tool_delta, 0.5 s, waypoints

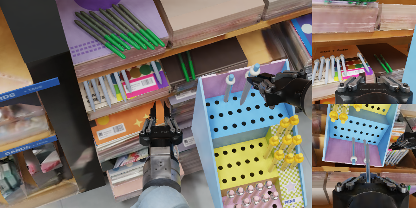R 186 869 500, -43 68 59, -85 -9 -52, 9. L 8 1049 535, -2 34 94, 100 -2 3, 19. Camera 1162, 0 89 46, 100 0 0

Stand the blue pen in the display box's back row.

R517435516511498497491 L500507552516487495501
